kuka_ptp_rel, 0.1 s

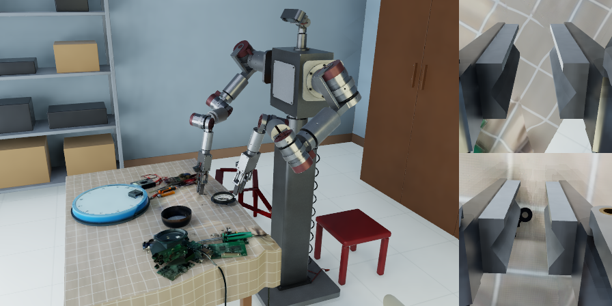R joints 138 -88 -124 -54 24 84 36, 385 -165 20, 17 2 -98, 10 -99 -1, 14. L joints 33 64 0 -115 -41 72 -48, 302 153 147, 18 -28 -94, -87 -50 -1, 17. Camera 895 1676 916, -32 -88 -34, -94 34 0

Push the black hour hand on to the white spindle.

R: GRIP(13.7)
L: GRIP(18.5)
